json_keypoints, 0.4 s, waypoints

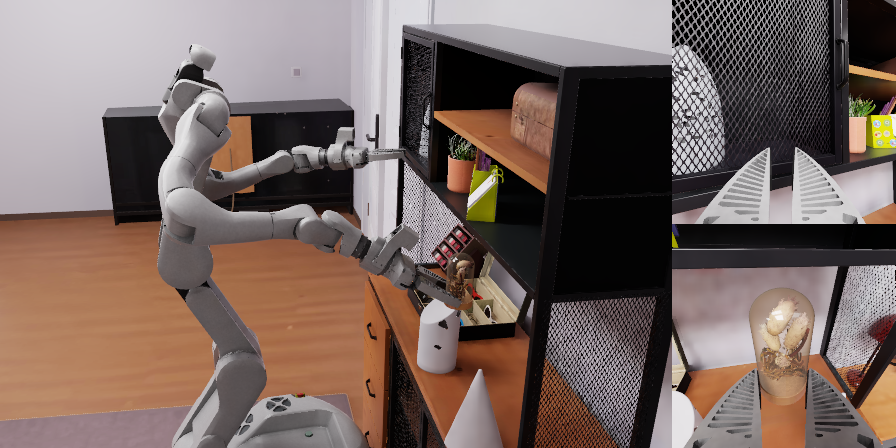R 394 -530 334, 84 -24 -48, -28 -96 0, 62. L 474 126 517, 87 -47 11, -48 -88 1, 28. Base. Camera -206 -1864 1039, 21 91 -34, 97 -23 0
{"right": {"points": [292.4, -500.7, 390.8, 405.2, -490.5, 333.6, 382.4, -569.6, 333.7]}, "left": {"points": [369.2, 183.3, 503.1, 462.5, 105.2, 516.9, 485.6, 147.7, 516.6]}, "base": [0.0, 0.0, 0.000]}

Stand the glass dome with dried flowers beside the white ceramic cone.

{"right": {"points": [299.1, -481.3, 235.1, 401.1, -516.1, 178.3, 380.1, -552.2, 178.2]}, "left": {"points": [369.1, 183.3, 503.2, 461.9, 104.3, 517.1, 486.0, 148.7, 516.8]}, "base": [-0.1, 0.0, 0.000]}
